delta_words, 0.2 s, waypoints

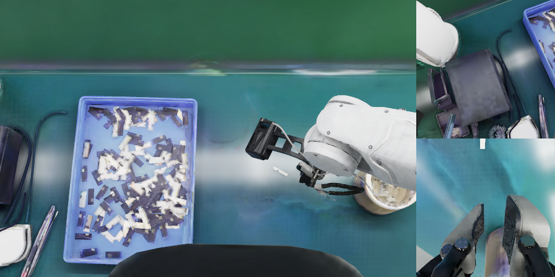R 194 903 183, 0 100 2, 44 -2 90, 17. L -448 691 175, 32 57 76, 93 -2 -38, 120. Camera 984, 0 97 26, 100 0 0

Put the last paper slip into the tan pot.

R left 37 down 35 away 4 tipnear 1 cw 4 open 1
